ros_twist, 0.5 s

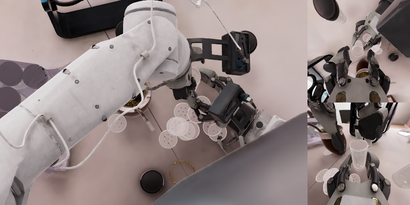R 327 -136 49, 91 41 -7, 41 -91 0, 42. L 324 -133 105, -15 -27 -95, -88 48 0, 51. Camera 197 17 978, 13 -8 -99, -49 -87 0

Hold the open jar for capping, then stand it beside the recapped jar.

right_twist: {linear: {x: 0.000, y: 0.000, z: 0.000}, angular: {x: 0.00, y: 0.00, z: 0.00}}
right_gripper: {position: 0.026}
left_twist: {linear: {x: -0.017, y: 0.127, z: 0.134}, angular: {x: 0.18, y: -0.05, z: 0.30}}
left_gripper: {position: 0.064}
